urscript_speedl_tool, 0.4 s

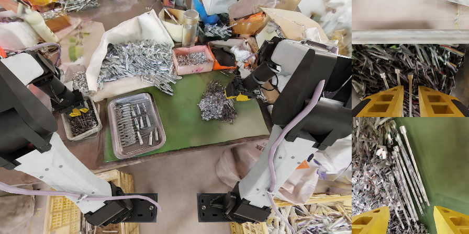R 245 516 344, -30 95 2, 95 30 2, 45. L -382 523 279, 0 100 -2, 87 1 49, 15. Camera 550, 0 90 44, 100 0 0

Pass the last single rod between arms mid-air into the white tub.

speedl(in_tool([-0.009, 0.009, 0.030, 0.02, -0.06, 0.03]), a=5) # right
rq_move(131) # right
speedl(in_tool([0.004, -0.001, -0.121, 0.00, 0.02, 0.00]), a=5) # left
rq_move(216) # left
